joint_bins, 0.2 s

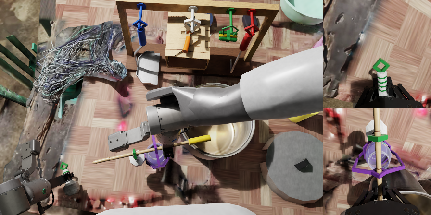R joints 105 5 -128 -101 79 50 16, 301 5 188, 0 0 -100, 98 18 0, 9. L joints 18 81 36 -115 -116 9 26, 240 311 58, 30 -19 -93, 32 -90 29, 17. Camera 127 20 967, 35 -1 -94, -2 -100 0

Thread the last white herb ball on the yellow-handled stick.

128 128 128 128 128 128 128 0 138 132 135 134 177 106 78 0
